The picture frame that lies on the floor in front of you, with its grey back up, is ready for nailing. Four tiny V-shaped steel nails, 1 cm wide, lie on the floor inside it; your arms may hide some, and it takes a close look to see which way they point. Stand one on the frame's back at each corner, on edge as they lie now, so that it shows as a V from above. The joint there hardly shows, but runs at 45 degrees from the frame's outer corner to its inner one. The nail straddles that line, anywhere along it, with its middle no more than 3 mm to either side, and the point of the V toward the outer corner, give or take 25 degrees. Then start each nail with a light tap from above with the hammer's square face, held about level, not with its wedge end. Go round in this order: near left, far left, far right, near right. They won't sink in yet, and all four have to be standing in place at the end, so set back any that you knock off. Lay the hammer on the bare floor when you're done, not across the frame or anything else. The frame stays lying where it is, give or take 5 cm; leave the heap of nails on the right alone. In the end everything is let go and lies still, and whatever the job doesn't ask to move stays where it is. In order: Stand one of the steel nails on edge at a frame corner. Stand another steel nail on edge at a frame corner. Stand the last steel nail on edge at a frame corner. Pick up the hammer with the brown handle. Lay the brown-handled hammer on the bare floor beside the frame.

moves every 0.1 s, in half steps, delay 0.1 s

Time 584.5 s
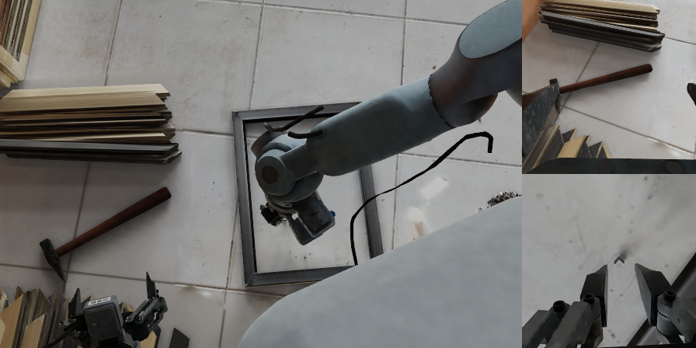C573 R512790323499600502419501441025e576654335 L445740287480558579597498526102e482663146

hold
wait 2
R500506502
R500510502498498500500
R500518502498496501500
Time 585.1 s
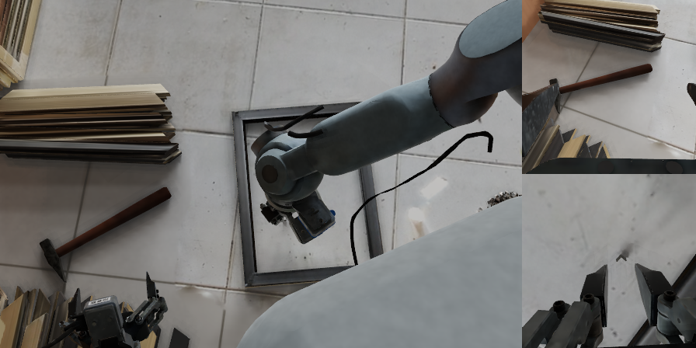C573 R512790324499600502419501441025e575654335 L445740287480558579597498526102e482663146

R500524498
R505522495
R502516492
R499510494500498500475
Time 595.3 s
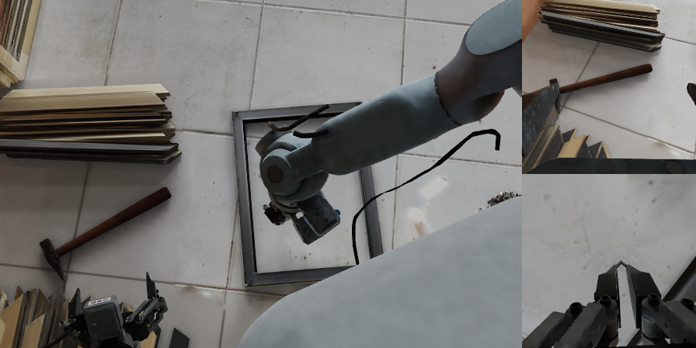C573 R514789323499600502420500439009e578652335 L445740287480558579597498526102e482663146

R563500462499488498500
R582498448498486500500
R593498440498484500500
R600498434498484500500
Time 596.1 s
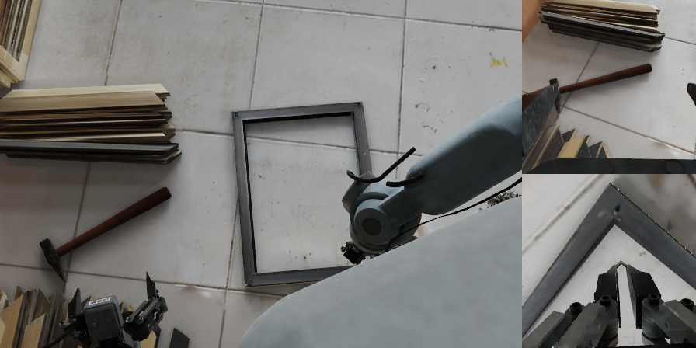C573 R546788306499600503433501425009e600647333 L445740287480558579597498526102e482663146

R555510458496492499500
R529512474
R516512485
R506510493
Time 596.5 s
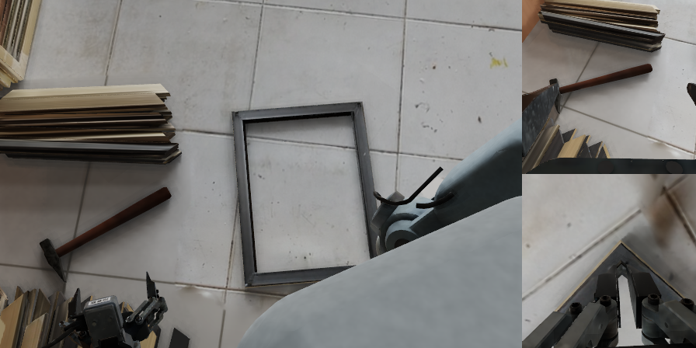C573 R555790300499600501437500423009e605647331 L445740287480558579597498526102e482663146

R503510495
R501506494
R501504494
R501502494
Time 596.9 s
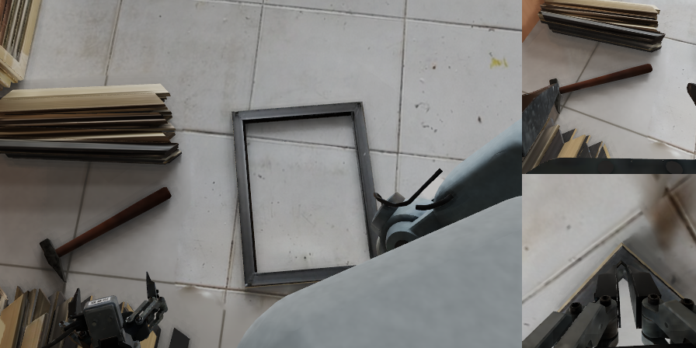C573 R555791300499600501437500423009e605648331 L445740287480558579597498526102e482663146

R501502494
R501502494
R503502495
R503502497
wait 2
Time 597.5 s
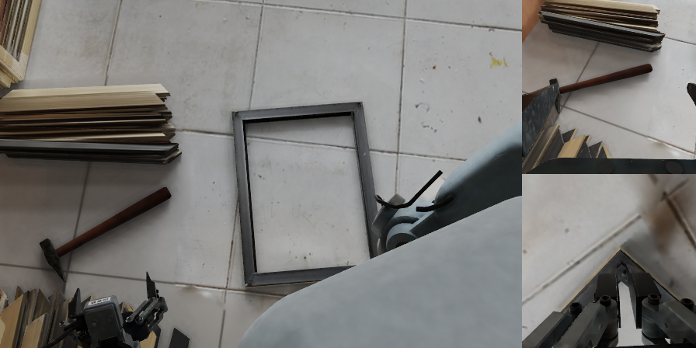C573 R556791299499600501437500422009e605648331 L445740287480558579597498526102e482663146

hold
R500500500500500500514
hold
R500500500500500500514
R500500500500500500506
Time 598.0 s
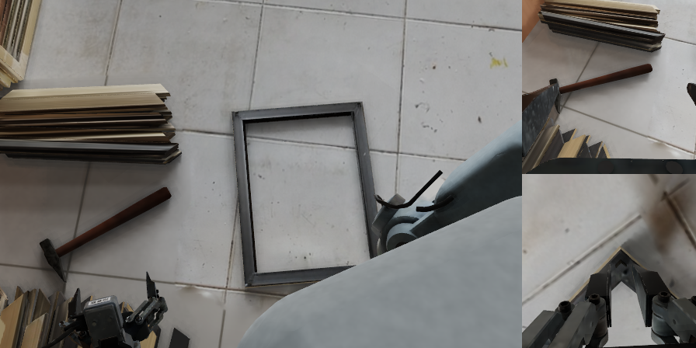C573 R556791299499600501437500422021e605648331 L445740287480558579597498526102e482663146

hold
hold
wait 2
R500490500 L495506503499494498500
R500480500 L492512506499488496500
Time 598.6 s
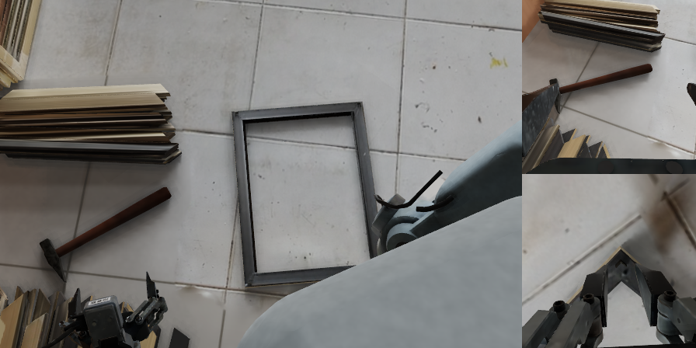C573 R556791299499600501437500422025e605647331 L445740287479558579596498526102e483664147

R500464502 L486524515498474491493e512532526
R499452504 L479536518495462486493e519546542
R498458501 L476546529493450480487
R498466500 L469556536493440478491
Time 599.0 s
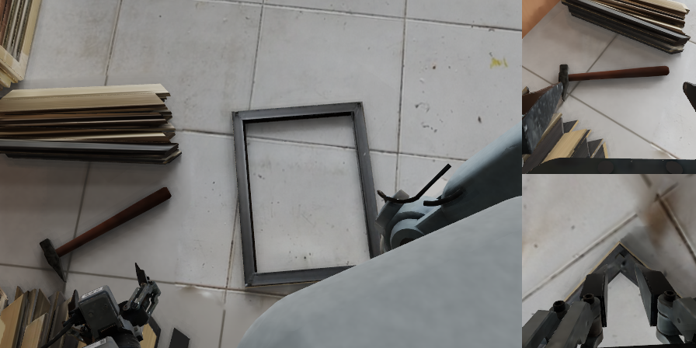C573 R556784299499600501437500422025e607644332 L440746289467563570588493548095e487671154

R500482500 L463562544494430474485e552588626
R500492502 L459572544491422471489e477592630
L457572551488422472483
L458574556490422473488
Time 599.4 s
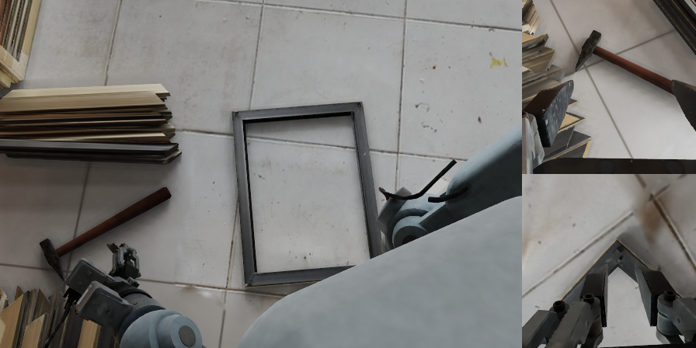C573 R555781299498600501437500422025e609642332 L432759295449575541547484587079e494687179

L456574553490422473483e419560674
L455574551488422472488e412540676
L452564546489430477485
L454560538489436479491
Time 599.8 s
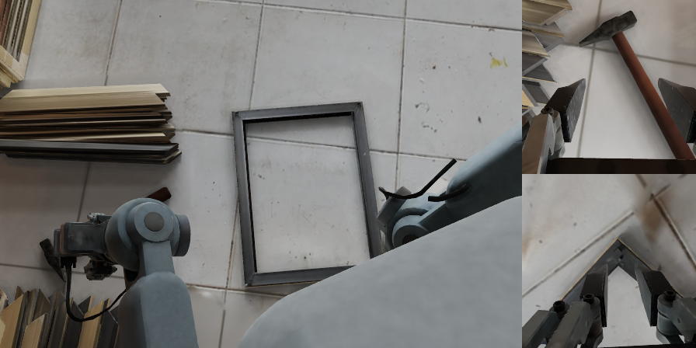C573 R555781299499600501437500422025e609642332 L424774304452588506489487598060e480698212

L467556527490444481489e439486625
L470544524491454486493e442480605
L475530510492470490494
L485520505496482493500
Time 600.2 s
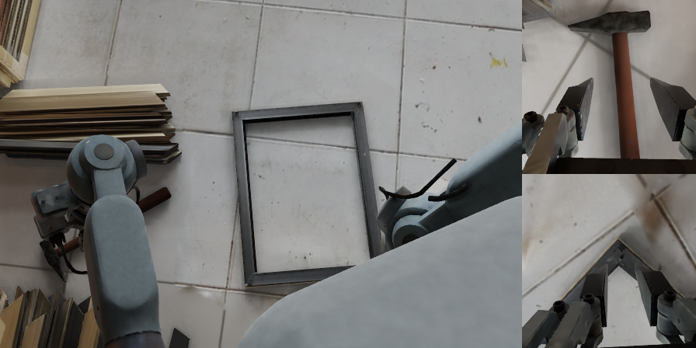C573 R555781299499600501437500422025e609642332 L418784311465593486452496588048e470696236

L494512501497490495500
L498504500e479498501
Le483500496
L494498499
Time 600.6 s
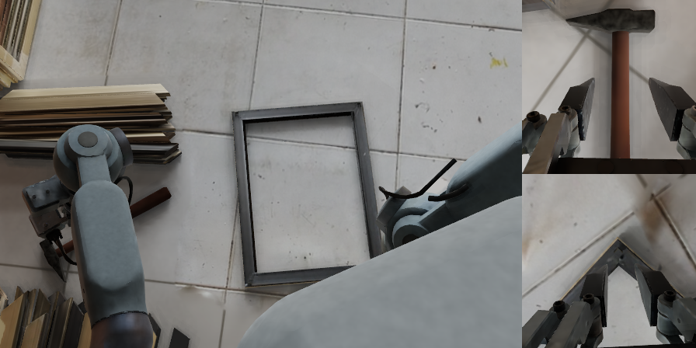C573 R555781299499600501437500422025e609642332 L417786311470594482446499584046e466695241

hold
hold
hold
hold
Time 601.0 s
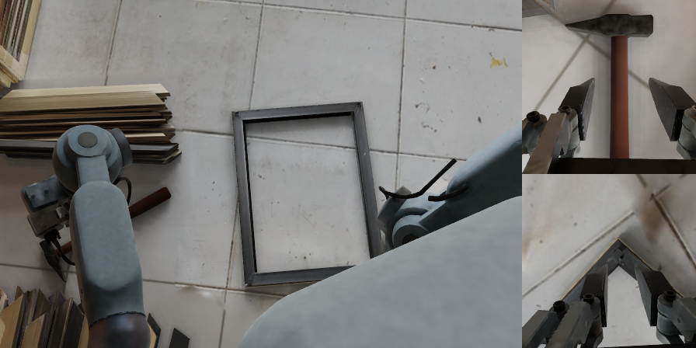C573 R555781299499600501437500422025e609642332 L417785311469593482447499585046e465695241

hold
L502506500
L503512503
L507524504
L513532507e472494504
L516538504e468494505
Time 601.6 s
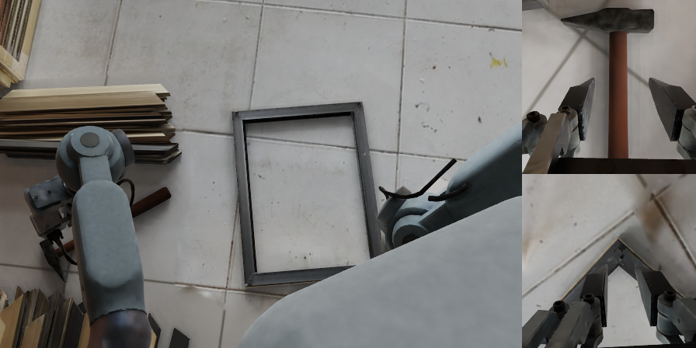C573 R555781299499600501437500422025e609642332 L418789312470594482446499584046e465694242

L501534502
L506528501
L508520502
L504510501500500500460e481496502
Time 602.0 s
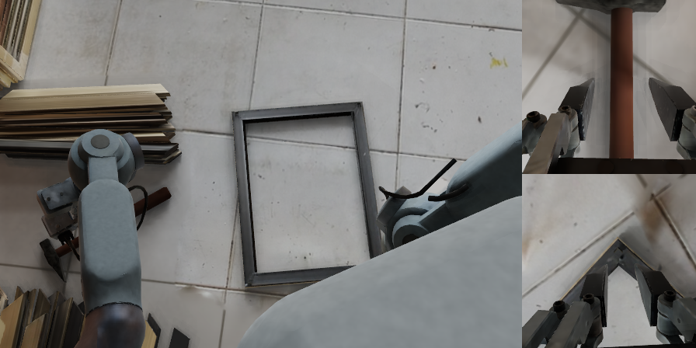C573 R555781299499600501437500422025e609642332 L420795312469593482447499585046e462693244

L502502500500500500460e480496497
L490498500499502504465
L498498500500500502480
L498498500500500500480
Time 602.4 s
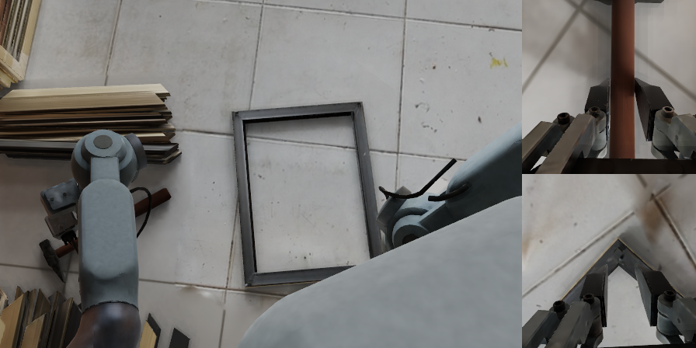C573 R555781299499600501437500422025e609642332 L420796313469593482446499584020e460693244

L498498501500500500480
L498486501
L498474501
L497454503
L497442503e467500476
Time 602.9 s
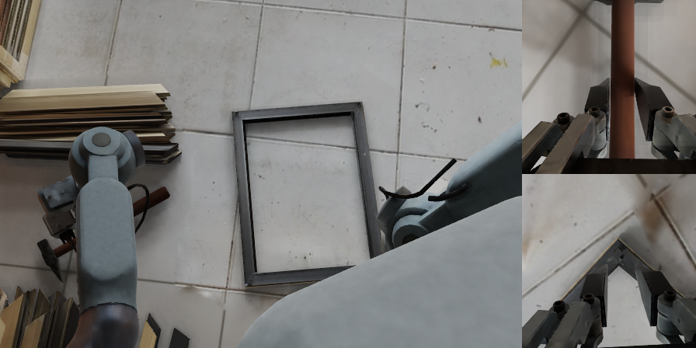C573 R555781299499600501437500422025e609642332 L420792312470593481446500584020e459693243

L499450506e462498479
L494460507
L500476508
L499490504
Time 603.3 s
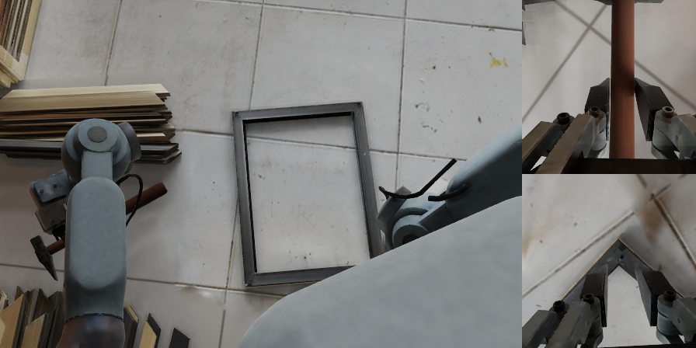C573 R555781299499600501437500422025e609642332 L420784312469593481446499584020e454693240

hold
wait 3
L500498500500502500490
L502494500
L508488502500512500490
